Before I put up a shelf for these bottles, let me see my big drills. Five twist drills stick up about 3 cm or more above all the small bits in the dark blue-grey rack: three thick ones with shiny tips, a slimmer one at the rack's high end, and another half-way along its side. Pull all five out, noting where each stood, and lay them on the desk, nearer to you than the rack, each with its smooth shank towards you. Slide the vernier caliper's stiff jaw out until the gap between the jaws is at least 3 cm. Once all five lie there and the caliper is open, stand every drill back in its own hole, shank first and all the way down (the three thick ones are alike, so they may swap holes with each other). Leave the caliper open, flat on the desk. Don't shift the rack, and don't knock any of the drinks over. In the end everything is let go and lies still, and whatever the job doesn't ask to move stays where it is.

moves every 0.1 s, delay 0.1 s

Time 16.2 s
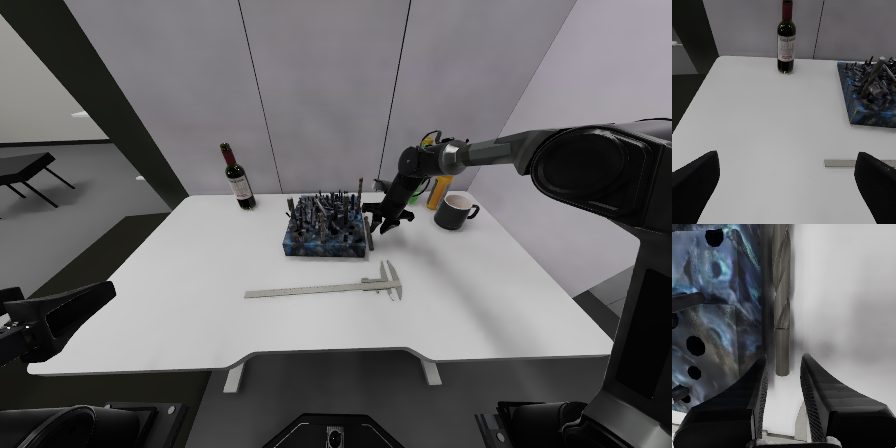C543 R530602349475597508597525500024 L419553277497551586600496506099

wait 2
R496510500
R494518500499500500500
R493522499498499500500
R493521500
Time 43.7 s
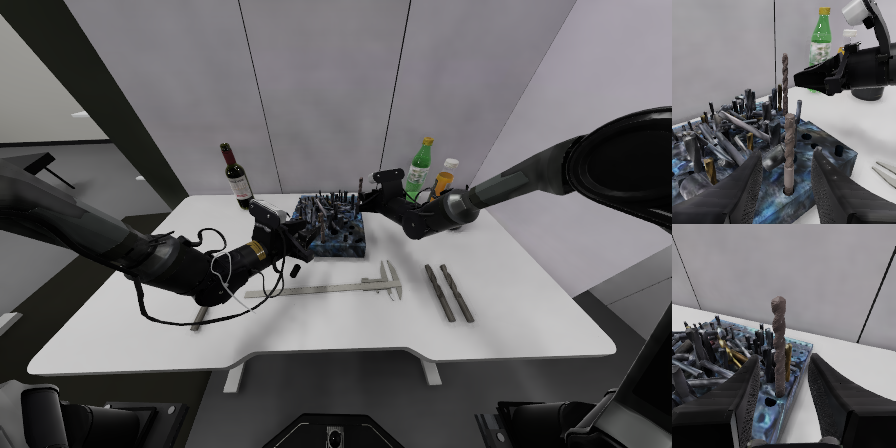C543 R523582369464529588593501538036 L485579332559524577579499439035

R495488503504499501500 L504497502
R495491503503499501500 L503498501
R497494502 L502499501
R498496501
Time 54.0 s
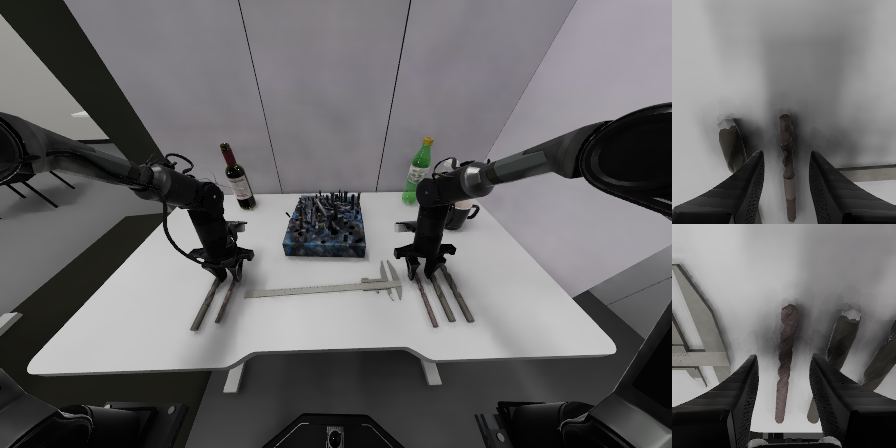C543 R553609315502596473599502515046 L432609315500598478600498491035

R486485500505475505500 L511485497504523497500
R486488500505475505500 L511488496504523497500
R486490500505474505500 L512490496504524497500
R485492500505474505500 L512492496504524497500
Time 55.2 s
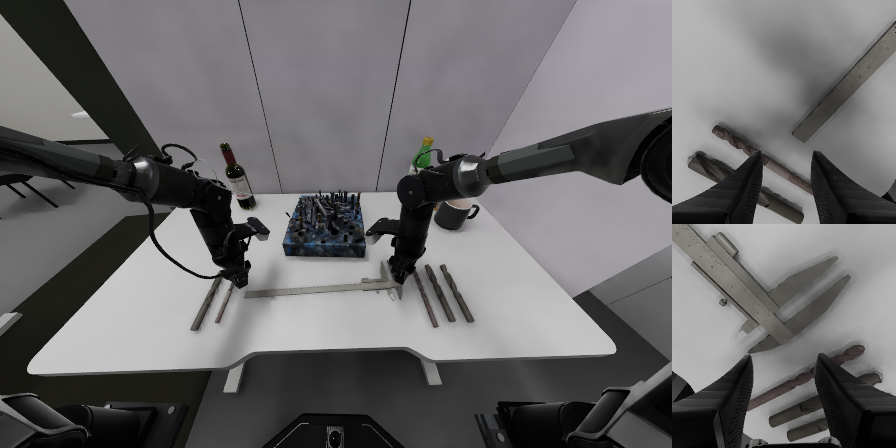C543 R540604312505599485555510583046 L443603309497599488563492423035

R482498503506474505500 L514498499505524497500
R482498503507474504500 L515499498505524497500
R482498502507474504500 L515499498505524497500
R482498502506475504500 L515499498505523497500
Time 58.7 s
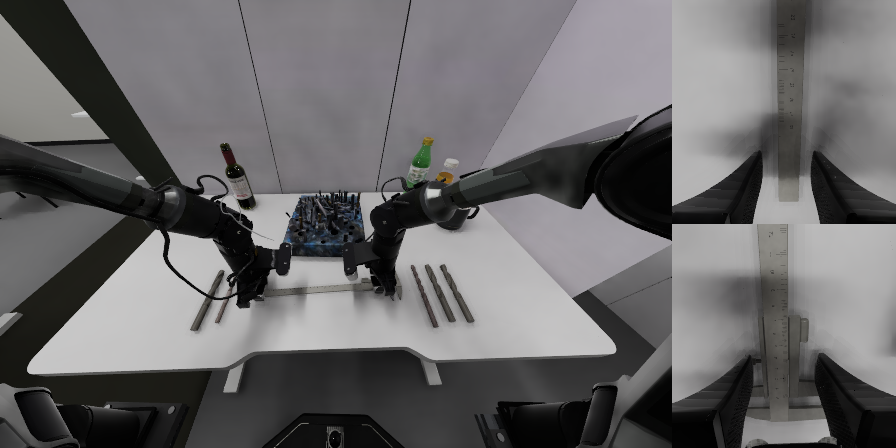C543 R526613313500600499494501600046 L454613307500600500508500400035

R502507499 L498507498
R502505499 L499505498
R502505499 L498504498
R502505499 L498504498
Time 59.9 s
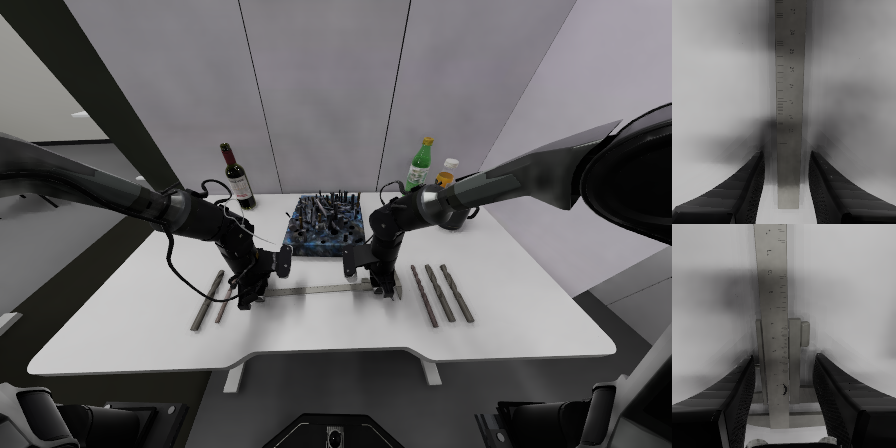C543 R526615313501600499495501600030 L453614307499600500508500400016

R501501499499500500472 L500500499499499500484
R501501498499500500472 L500500499499499500484
R500501499500500500472 L500500499499500500484
R495498499 L500498499
R491494498 L500497499
R486495498 L500497499
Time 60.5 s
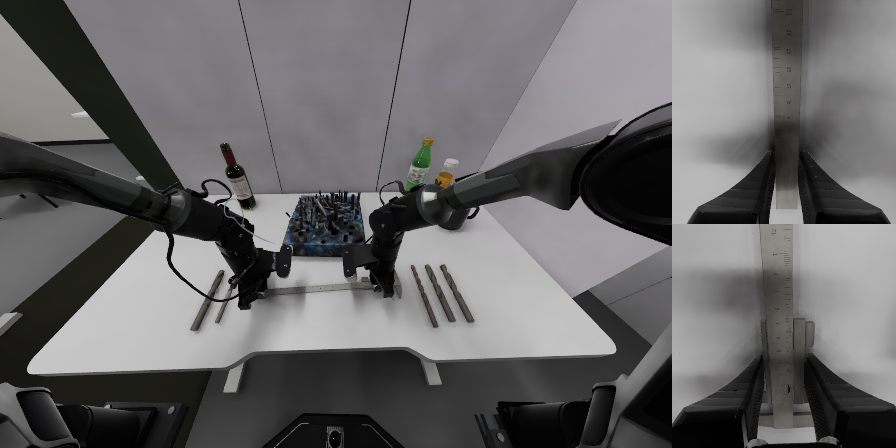C543 R526615313501600499494501600030 L453614307499600499508499400016

R482495498 L500497499
R481495499 L500497500
R483496500 L501497500
R484496501 L501498501
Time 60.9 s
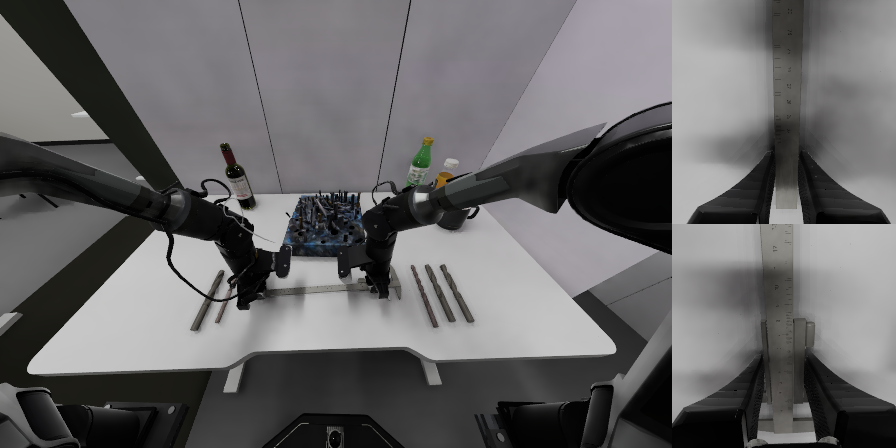C543 R523614312503600498494503600030 L453614306499600498507498400016

R484496501 L501498501
R483496501 L501498501
R482496501 L501498502
R483496502 L502498502
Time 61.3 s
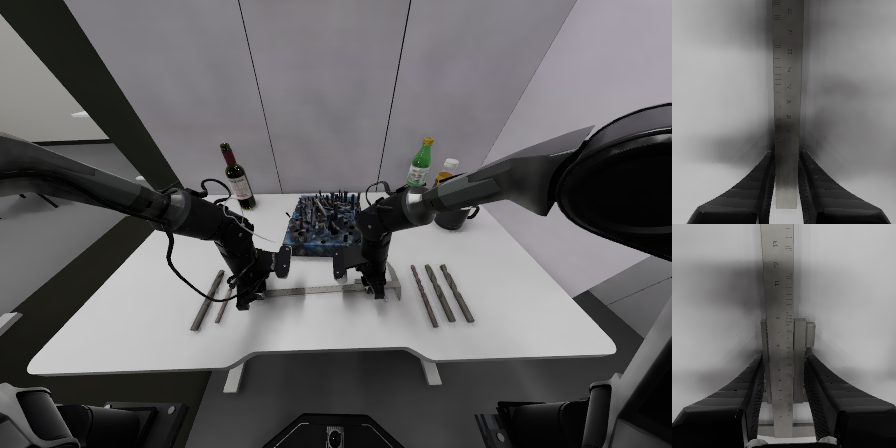C543 R521614311504600497494503600030 L453614306499600498508498400017

R485496502 L502498502
R487496502502500502490 L502498502
R489496503502500503490 L502498502
R490496503502501503490 L502499502
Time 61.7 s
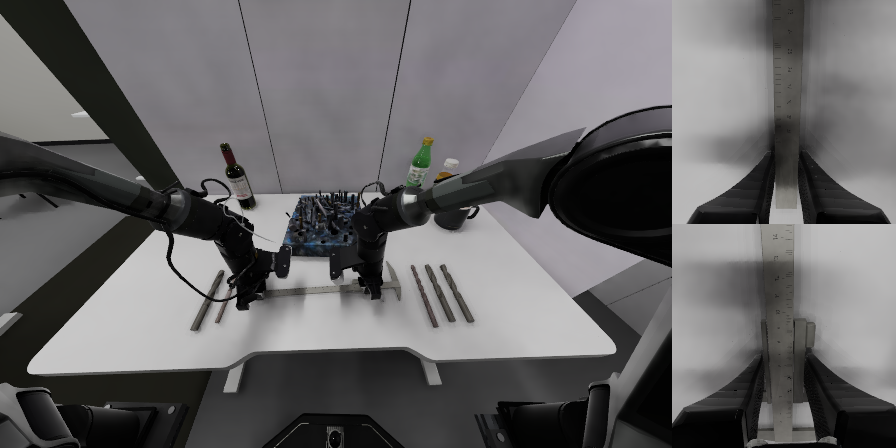C543 R519614311504600497494503600030 L453614306499600497508498400017

R490496503502500503490 L502499502
R490496503502500503490 L501499502
R491496503502500503490 L501499502
R492496503 L501499502
R494497503 L501499502
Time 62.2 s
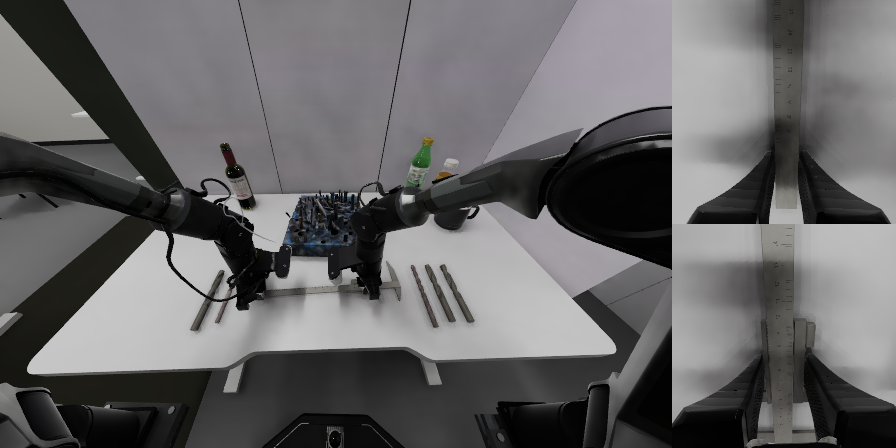C543 R519614311504600497494503600030 L453614306499600497508498400017

R494497503 L501499502
R496497503
R498497503
R499497503
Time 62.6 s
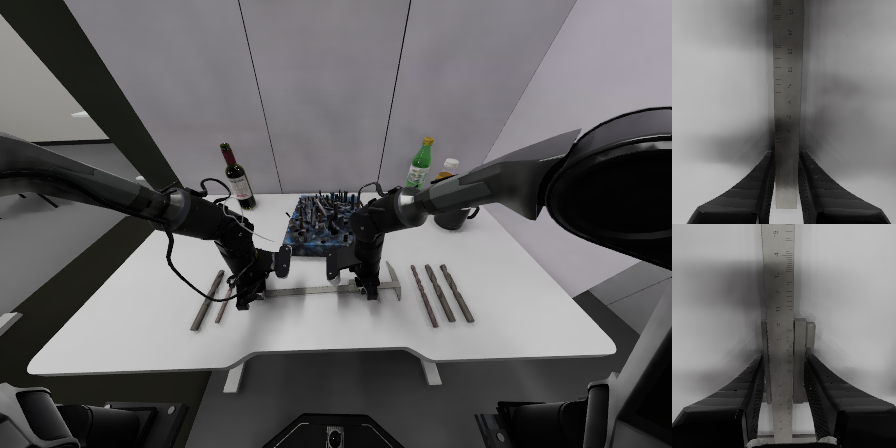C543 R517614311503600498494503600030 L453614306499600497508498400017

R499497503
R499498502
R500498502
R500498502
R500498502
R500498501
R500498501
R500498501
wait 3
R500499500500500500514 L500501499500500500514
R500499500500500500514 L500501499500500500514
R500499500500500500512 L500501499500500500511
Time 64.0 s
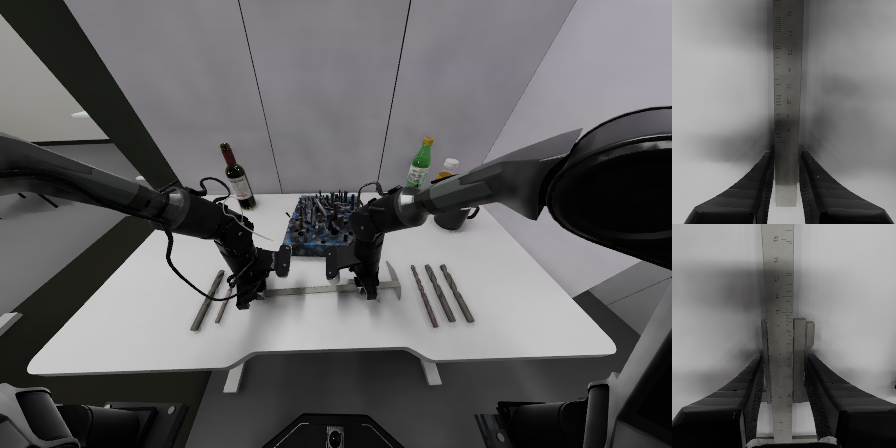C543 R516613312500600500494500600041 L453613306499600499508499400029

R505503496498500497500 L499502498
R507506494497500496500 L498502498
R507506494497500497500 L498502498
R506505495497500497500 L498502498
R508494496497503497500 L496491499499496501500
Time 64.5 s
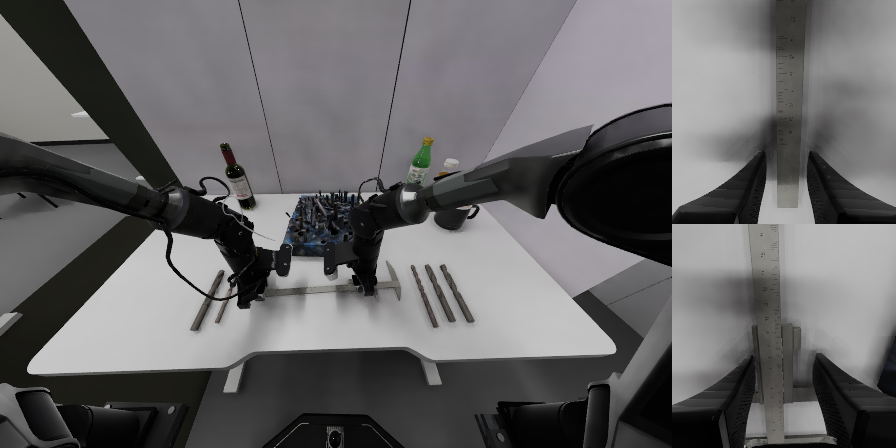C543 R515613313499600500495500600043 L454613307500600499508499400029

R511482497497507497500 L493481499498493502500
R514477500498514498488 L489477501497486502500
R517475504498520498488 L486478502496481502500
R519480505498524498494 L482483503496477503500
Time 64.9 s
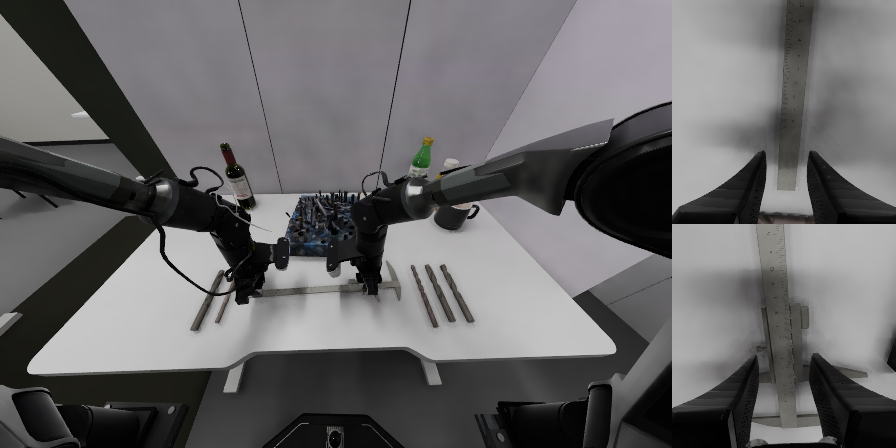C543 R519608311503600496506503600032 L452607307499600497518498402029

R520484505497525498500 L482486503496475503500
R520487504498525498500 L481488502496475503500
R519489504498525498500 L481490502496475502500
R519490504498525498500 L481491503496476502500
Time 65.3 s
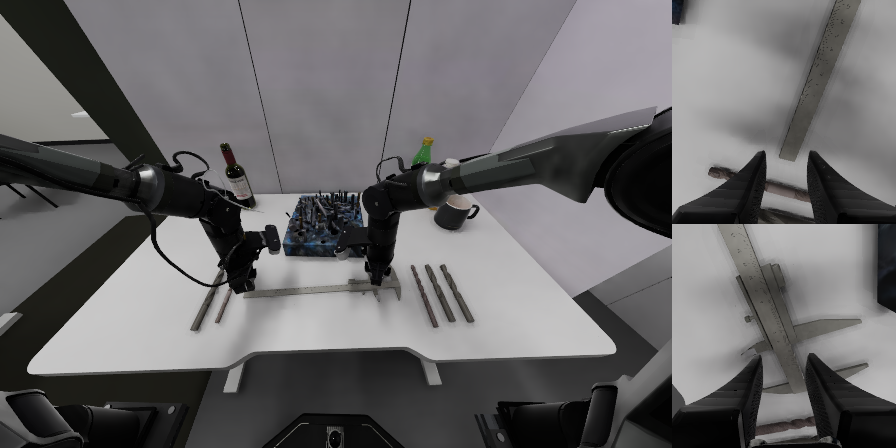C543 R526604312506600492533505594032 L446604309497600493543495410029

R519491503497525498500 L482493503496476502500
R519492504497525498500 L482494503496475503500
R518493504498525498500 L482495502496475503500
R518494504498525498500 L482496502496475503500
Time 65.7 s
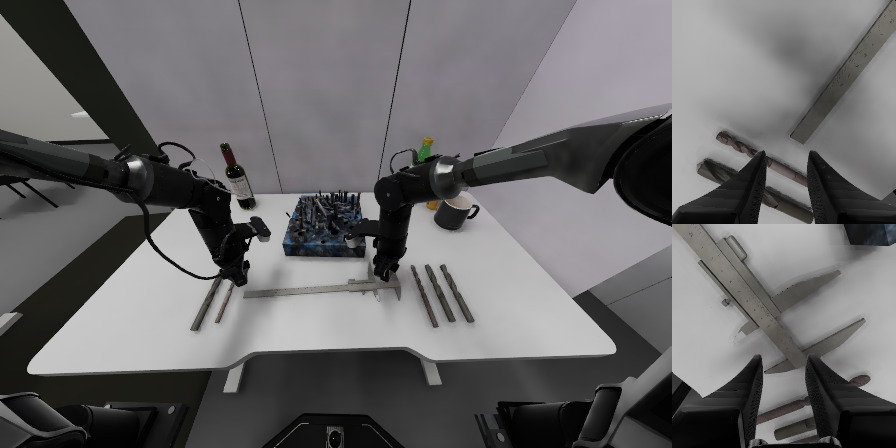C543 R533603313507599487558507581032 L441602311496599490565495424029

R518494504498525498500 L482497502496475503500
R518495503498525498500 L482498502495475503500
R518495503498525497500 L482500501495476503500
R518495503497525497500 L482501501494476503500
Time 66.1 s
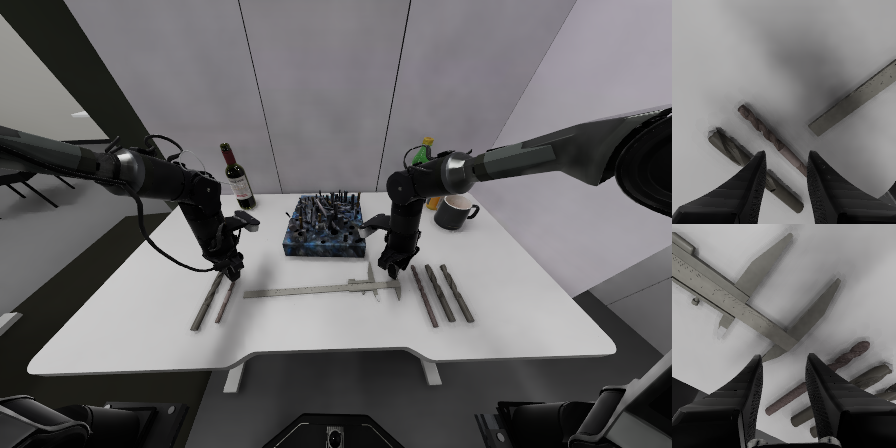C543 R539602314506598483578506562032 L436600312496599487583496444029

R519495503497525497500 L482501501494476503500
R519496504497525497500 L481501501494475503500
R519498503497525497500 L481501501495475503500
R519499503497524497500 L481502501495476503500
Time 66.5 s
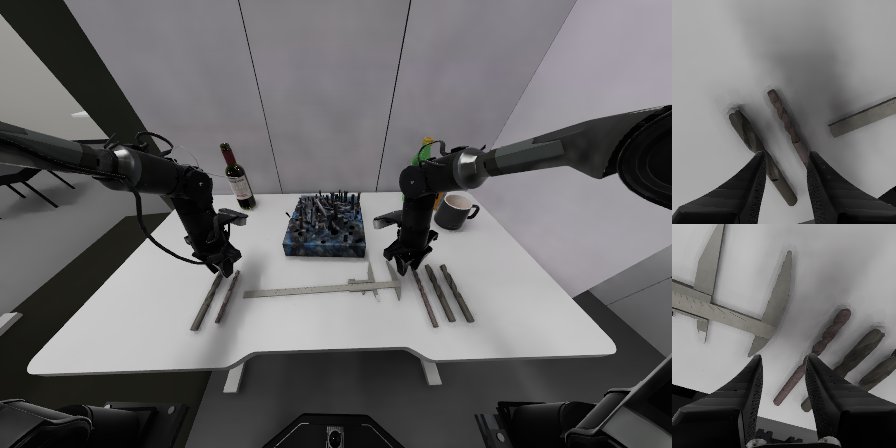C543 R545601315505597478592504538032 L430600314497598483595497468029

R517500502497521497500 L483502501495479502500
R514500502497517497500 L486502500495483502500
R512500502498514498500 L488502499496486501500
R510500502498512499500 L490502499496488501500
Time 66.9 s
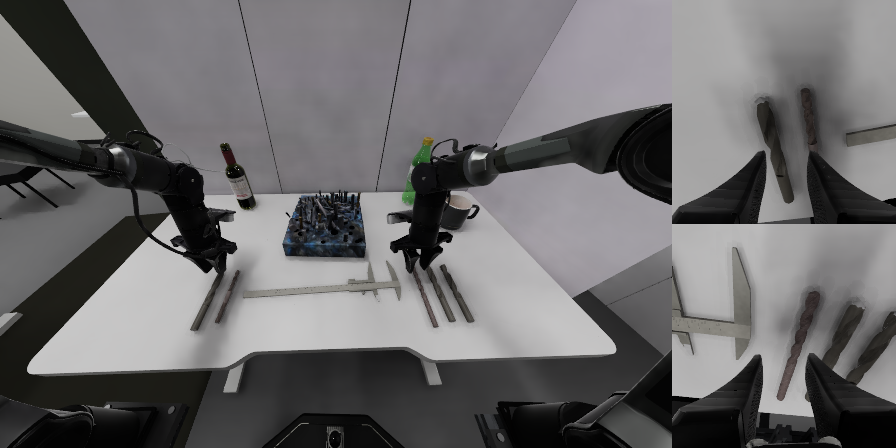C543 R550601316504597475598501519032 L425600315499598480599499487029

R509501501498511499500 L490502499496489501500
R509501501498510499500 L490502499496489501500
R509501501498510498500 L490502499496490501500
R507500501499508499500 L492502499497492501500
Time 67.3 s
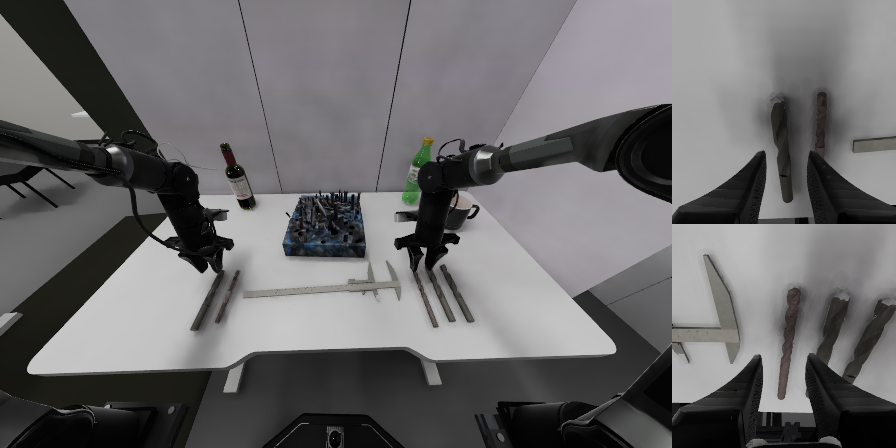C543 R553602316502596473600500508032 L423601316500598478600499497029

R504500501499505499500 L495502498497495501500
R502500500 L497501497497496501500
L498501497497497500500
L498501497497498500500
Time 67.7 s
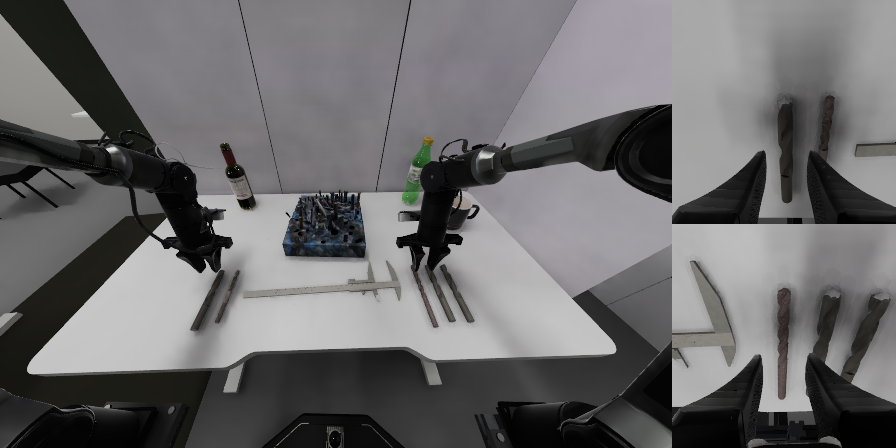C543 R554602316502596473600499505032 L422601316500597478600500501029

L498502497
L498501497
L499501499
hold
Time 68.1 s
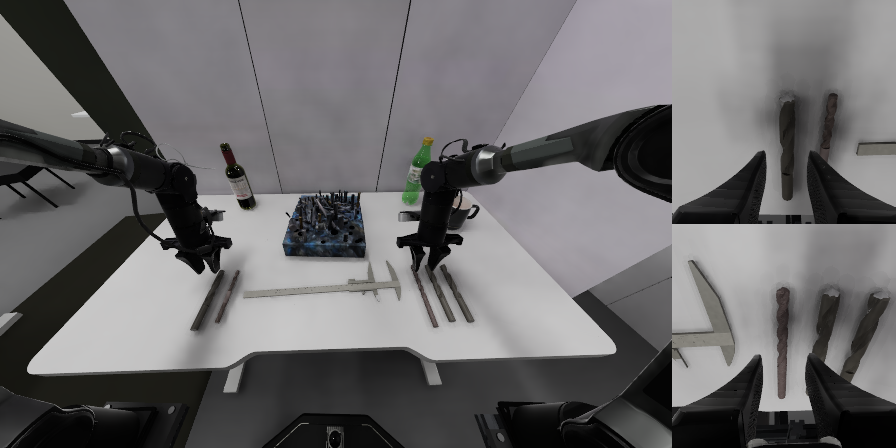C543 R554602316502596472600499504032 L421601315500597476600500502029

hold
hold
hold
R500510500 L500510500
R500518500 L501519500
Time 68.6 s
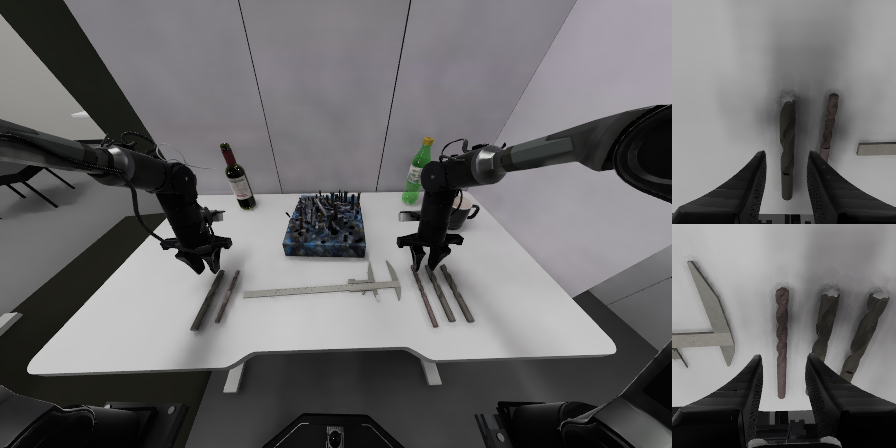C543 R554602316502596472600499504032 L421602315500597475600500502029

R500523501 L501523500
R500523500 L501523499501499500500
R500519499 L501518498
R500516499 L501515498
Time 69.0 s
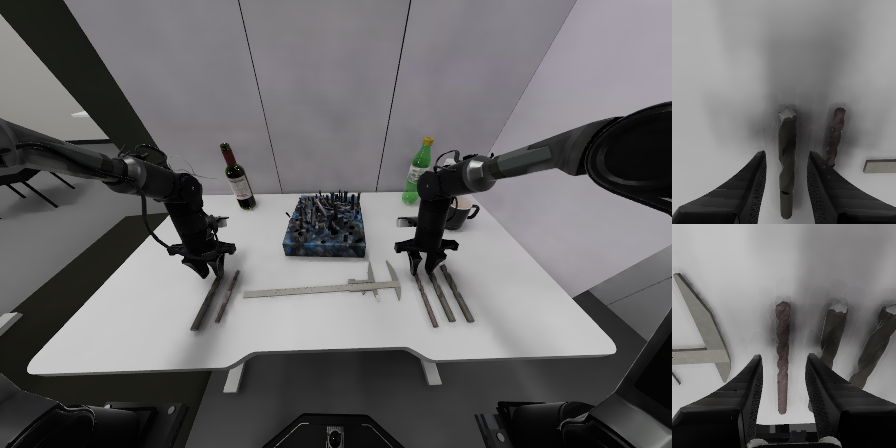C543 R554609316502596472600499504032 L422608316501597475600500503029

R500513499 L501513498
R500512498 L501512498
R500512498 L501512497
R500512498 L500512497
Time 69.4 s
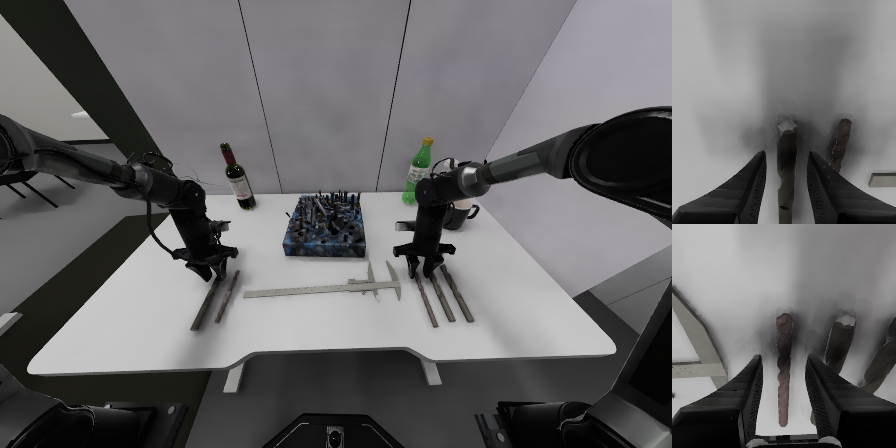C543 R554612317502596472600499503032 L422611316501597476600500503029

R500512498 L500512497
R501509498 L500508498
R501506498 L501505497
R500504498 L501503497
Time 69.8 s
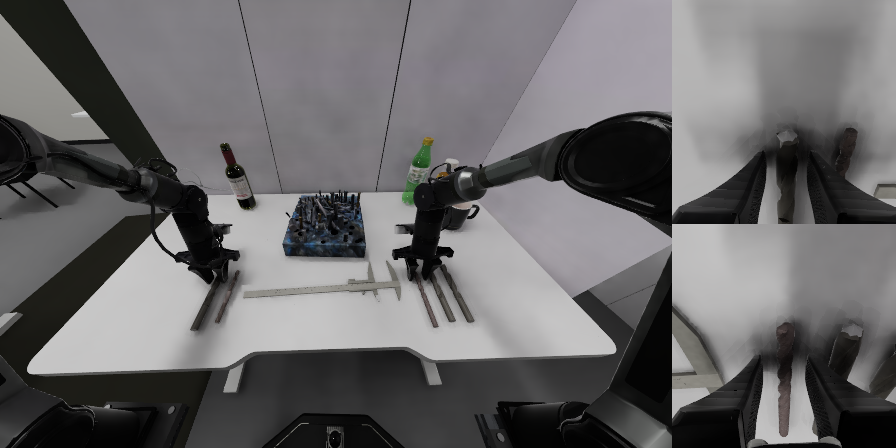C543 R554614317502596472600499503032 L422613316501597476600500503029

R501504498 L500503497
R501504498 L501503498
R501503497 L501503497
R501503497 L500502498
R501503497
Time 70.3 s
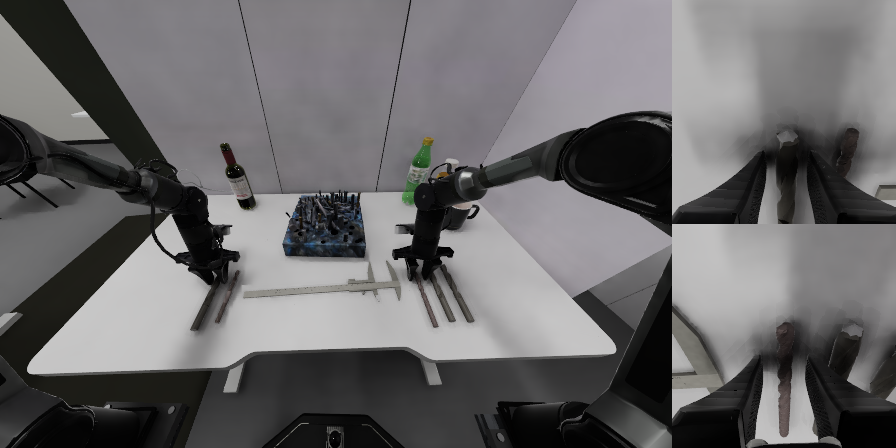C543 R554614317502596472600499503032 L422614315501597476600500503029

R501503497
R501503497
R501503497499500500469 L500501499500500500470
R501503497499500500469 L500501499500500500470
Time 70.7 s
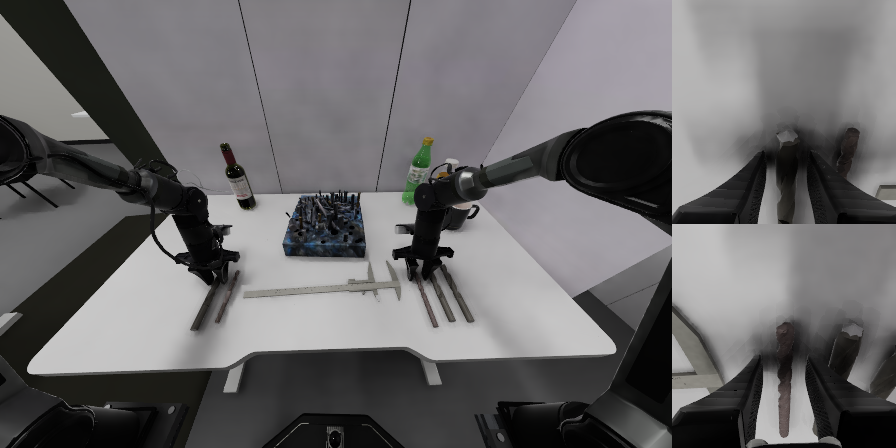C543 R553614316501596472600500502017 L421614315501597476600500503015

R502503498499499500484 L501501499500500500485
R502503498499499500490 L500501499500500500485
R502502498499499500490 L500501499500500500485
R502502498499500499490
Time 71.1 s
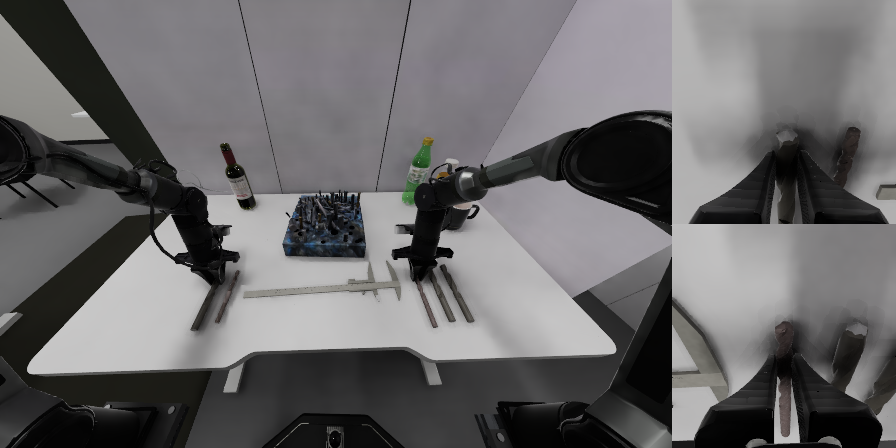C543 R553614316501596472600500503012 L422614315501597476600500503015

R502492499501500500490 L500489499501500500490
R502481500 L501477500503500500490
R499465506509500501490 L503461504512500500490
R496450513517500503490 L505447507519499500490
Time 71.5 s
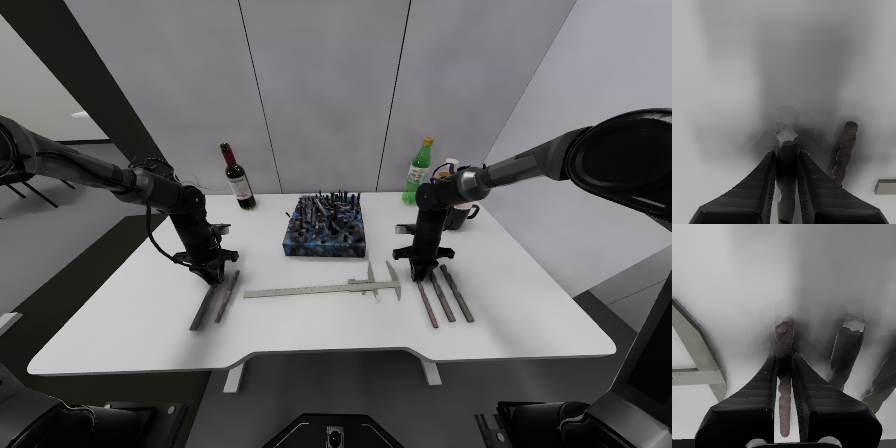C543 R553611316500597475600501502012 L422610315501598480600500503015

R493445518522500504490 L507445509523499500490
R492448522524500505490 L510447512525500499490
R489454525524500505490 L512451514526501499490
R488457528524500505490 L513452516527501498490
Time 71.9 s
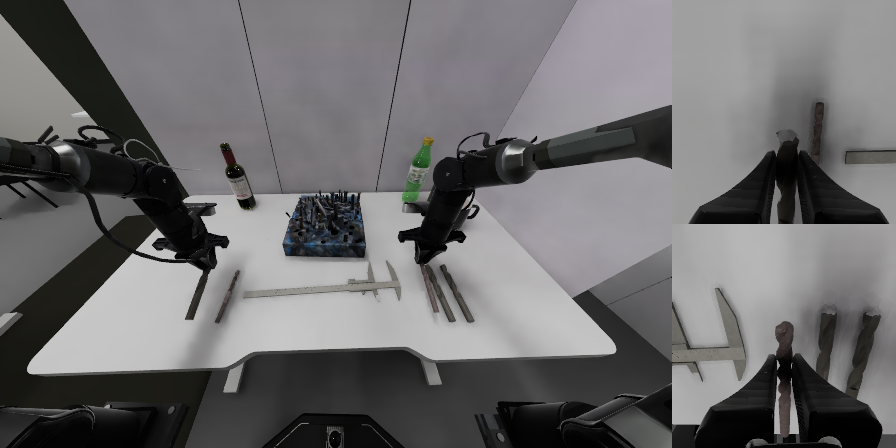C543 R552596322495600497600505502011 L424593317501600505600499503015

R487459529525500506490 L514454517528501497490
R486460530525500506490 L514455518528501497490
R486461531525500506490 L516456520528501496490
R485461532525500507490 L517456521528501495490
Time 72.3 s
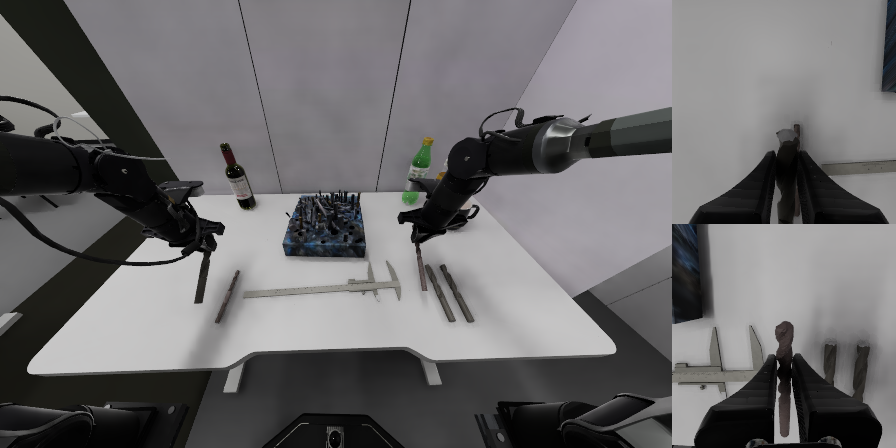C543 R549586331489597522599510503011 L428581321504595532600495501015

R485462533526501507490 L518456522528502494490
R484462533526501507490 L519456522528502494490
R483463534526501508490 L521456523529502493490
R483463535526500508490 L521456524529502492490
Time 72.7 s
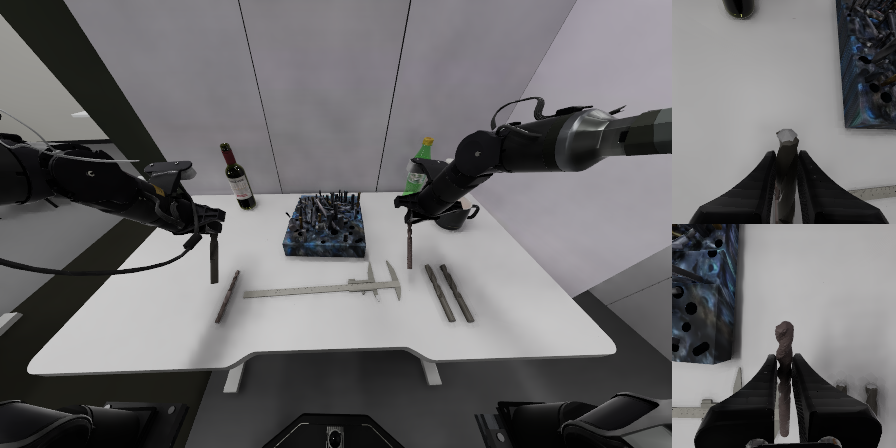C543 R545579341484588545599516505011 L434572326511582556599489497015

R483462536527500508490 L522455526529503492490
R482461537527500509490 L523454526529503492490
R481461538527500509490 L526453527530504490490
R481462539527500509490 L527452527530504489490
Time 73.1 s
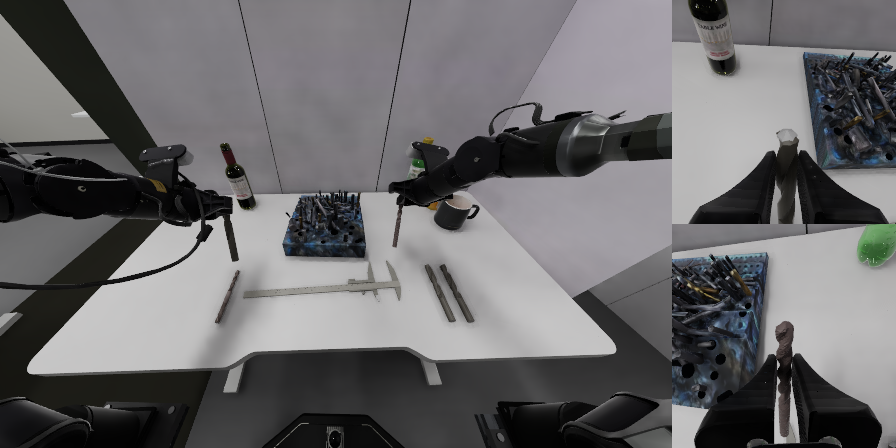C543 R541571352478572566597522509011 L441563333519564574598483490015

R480465540526500509490 L528452528530505490490
R479467541525500509490 L529454529529505489490
R483472529519499507490 L521465522521503491490
R483471532519499507490 L524468521520504492490
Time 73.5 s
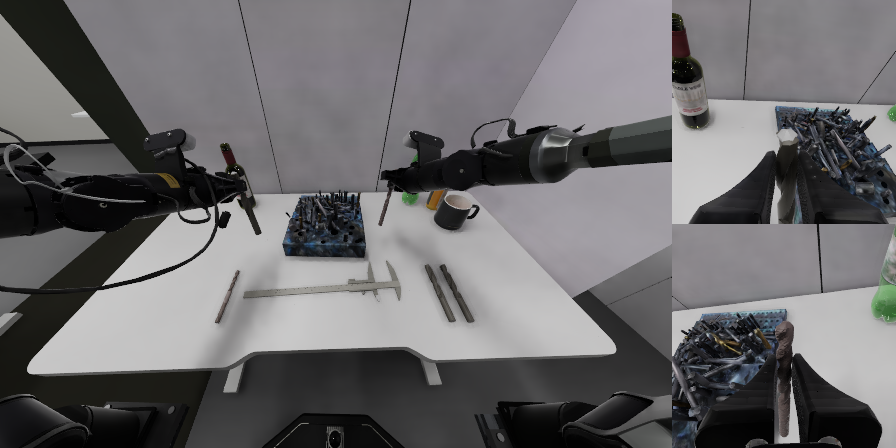C543 R537568363473555579595528513011 L449554340527541587595476481015

R481468537521499508490 L528468524521505491490
R482468534519499507490 L525470522519504492490
R481475533518499506490 L525477522517504492490
R482482531515499506490 L525482522516504493490
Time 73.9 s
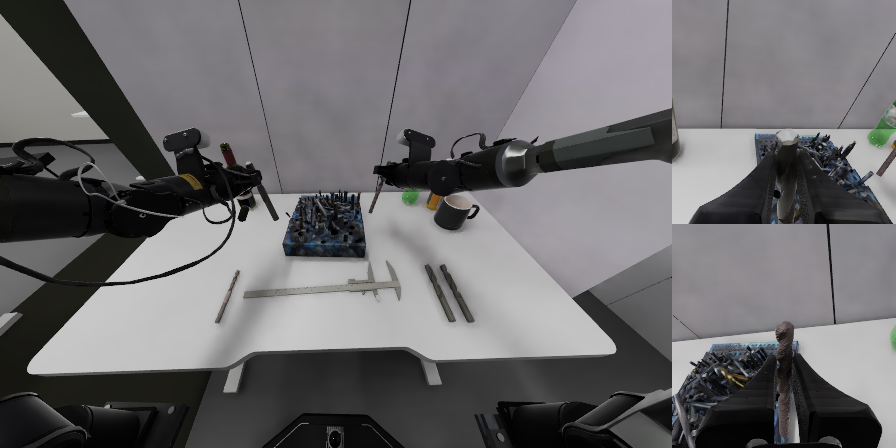C543 R533566373471541586594531517011 L456553346533527590593474474015

R484483525513499505490 L520482519514503494490
R487488517510499504490 L513482513511502495490
R488489511508499503490 L507481508509501496490
R489490509507499503490 L505482506508500496490
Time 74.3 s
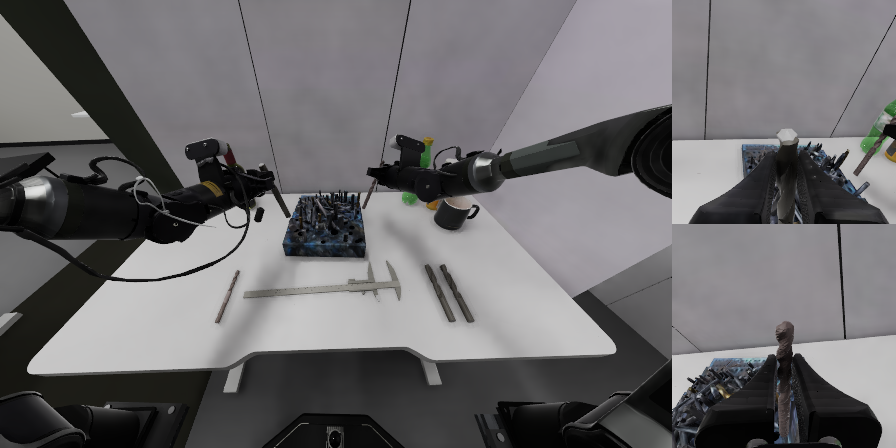C543 R530570378470536588593532519011 L460555350536521591592473470015

R489489508507499502490 L505483505508500496490
R490487507507499502491 L504485504507501497490
R491486507507499502490 L503487503506501498490
R491485507506499502491 L503487503506501498490
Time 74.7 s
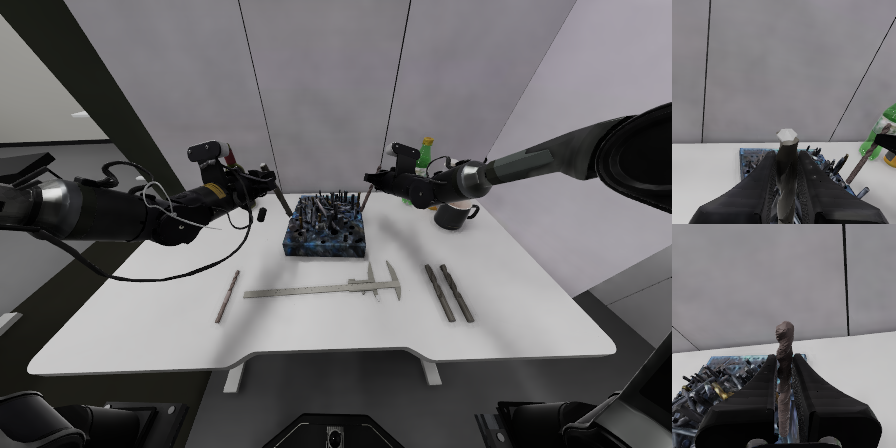C543 R529574379470535589593532519011 L460556350536519591591472470015

R491486506506499502491 L503487503506501498490
R491488506506499502490 L503486504506501498490
R491485506506499502490 L503485503506501498490
R492483505505499502490 L503484503506501498490
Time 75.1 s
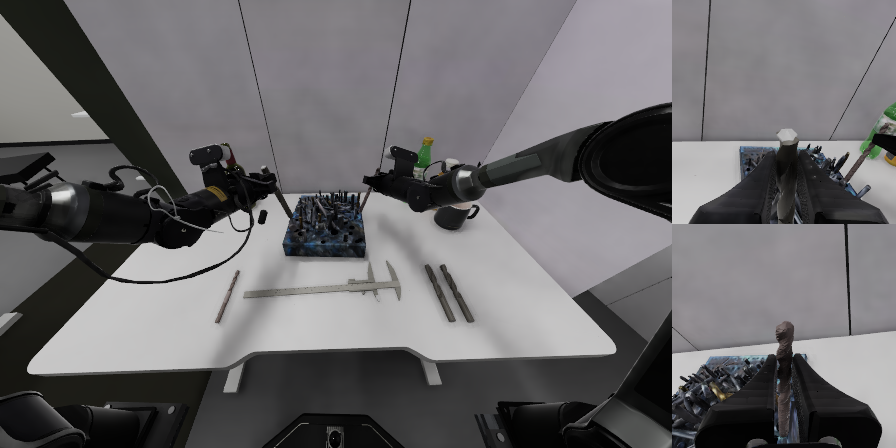C543 R529576380469534589593532520012 L461557350536519591591472470015

R492483504504499501490 L503483503506501498490
R493483504504499501490 L503483503506500498490
R493483504504499501490 L503483503505500498490
R493483504504499501490 L502485503505501499490
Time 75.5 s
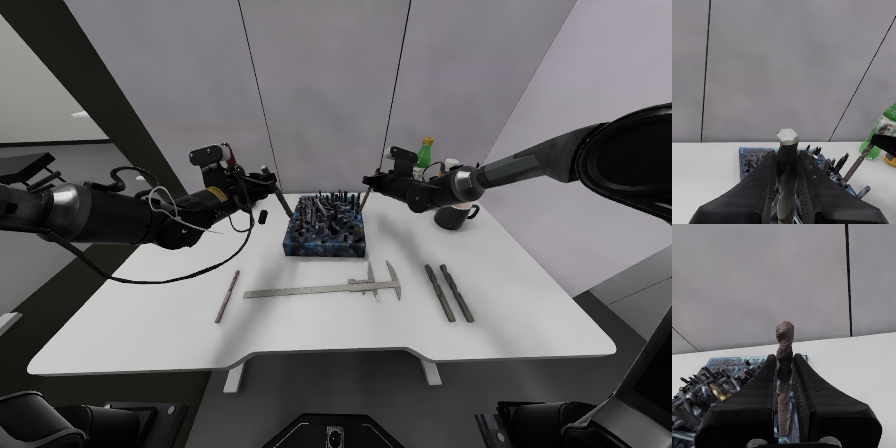C543 R528575380469533589592532520012 L461556350536518592591472470015

R494485503504499501490 L502487503504501499490
R497489502503499501490 L501489502503500499490
R499492501 L501492501
R500493501 L500495501
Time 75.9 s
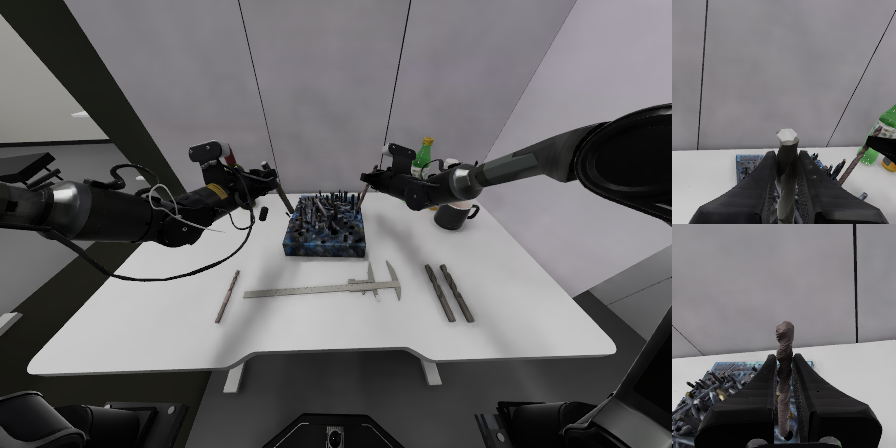C543 R527573380468532589592532521012 L461554351537515592591472468015

R500494501 L500497500
R500495501
R500496500
R500498500
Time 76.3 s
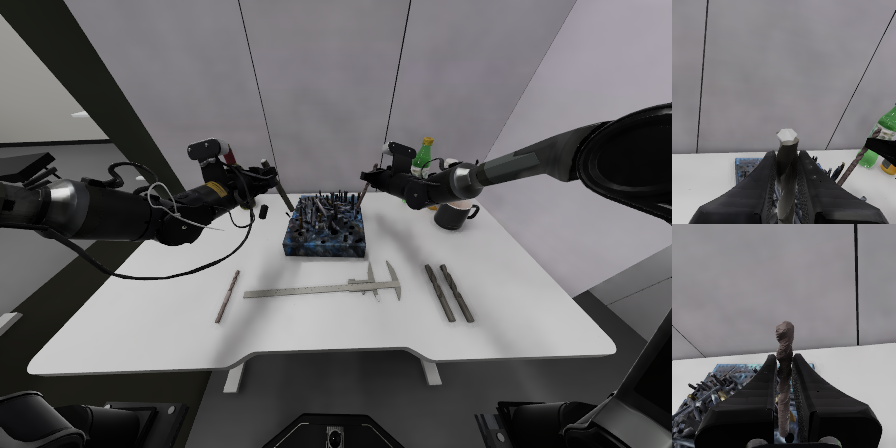C543 R527572381468531590592532522012 L461553351537514592591472468015

hold
hold
hold
hold
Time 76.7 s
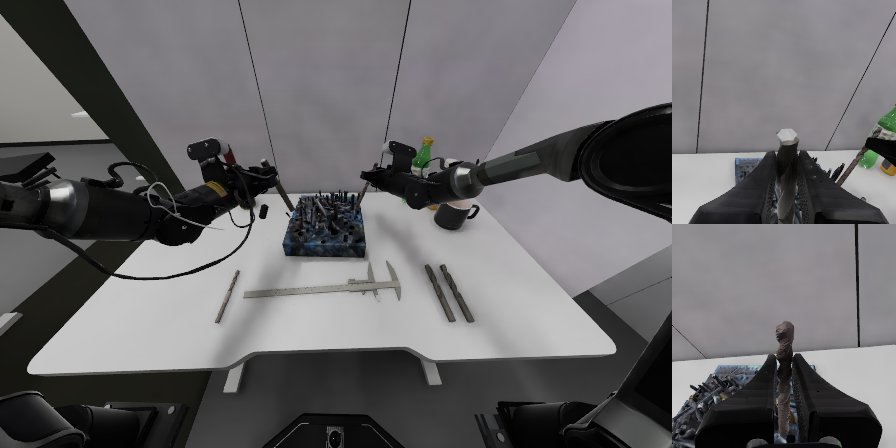C543 R527572381468530590592533522012 L461553351536515592591472469015

hold
R500502500 L500516500
R501504500 L500528500501500499490
R501505499 L501536499
R500506499 L500530498
R500508498 L500526498
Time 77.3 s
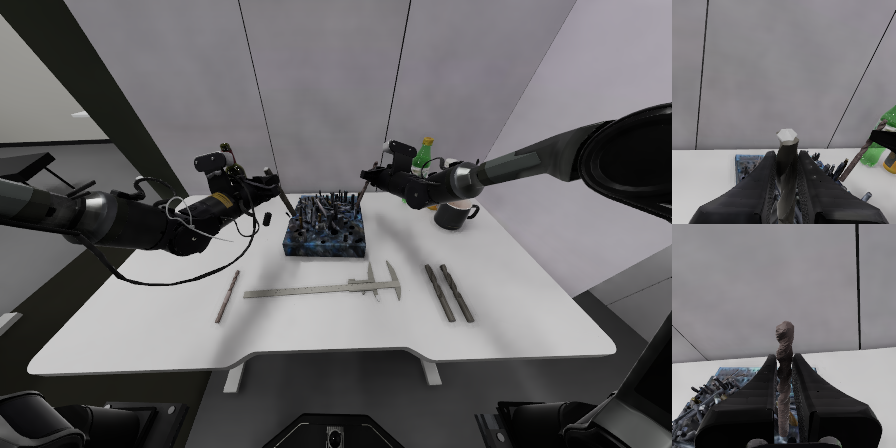C543 R527571381467529590592533523012 L462560351537513592590472468015

R500510498 L500523499
R501512498 L500524499
R501513498497500499490 L500523498
R501513498497500499490 L500517498
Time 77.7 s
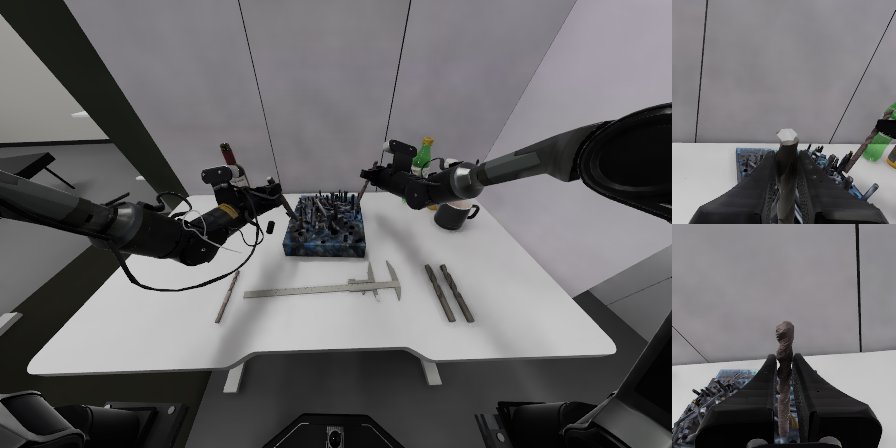C543 R527571381467528590592533523012 L462565351537512592590471468015

R500514497497500499490 L500515498
R501515497497500499490 L499515498
R501516497497500499490 L499517498
R501515498497500499490 L499517498
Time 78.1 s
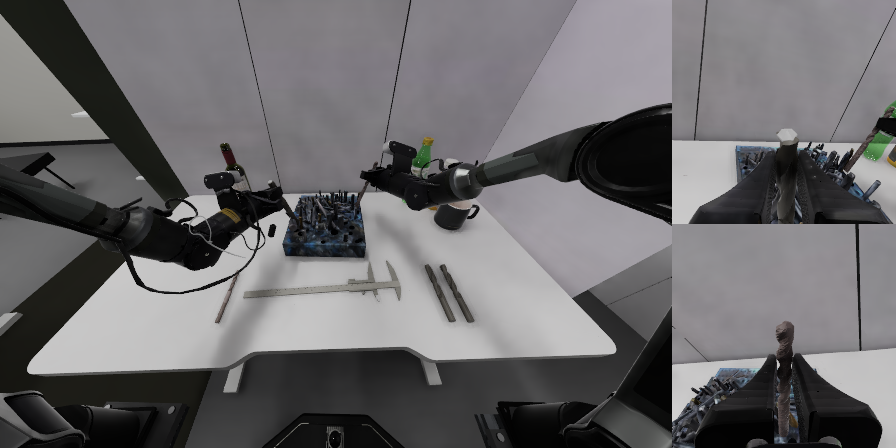C543 R527572381467528590592533523012 L462566351537510592590471467015

R500516498497500499490 L499520498
R500518498497500499490 L500523498496500501490
R501517498 L500523498496500501490
R501514497 L500523498495501502490
